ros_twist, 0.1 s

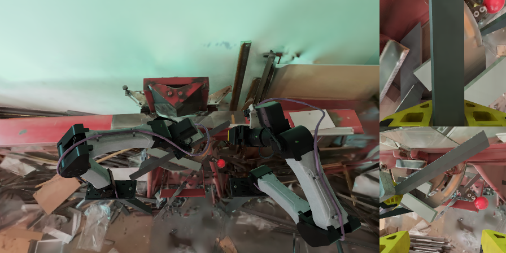R 132 -211 243, 41 43 -80, 12 -90 -42, 55. L 146 -15 106, 19 -29 -94, -87 -50 -2, 16. Camera -183 -44 919, 47 1 -88, -2 -100 -2

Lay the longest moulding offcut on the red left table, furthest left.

right_twist: {linear: {x: 0.000, y: 0.000, z: 0.000}, angular: {x: 0.00, y: 0.00, z: 0.00}}
right_gripper: {position: 0.055}
left_twist: {linear: {x: 0.000, y: 0.004, z: 0.015}, angular: {x: 0.00, y: 0.00, z: 0.00}}
left_gripper: {position: 0.000}
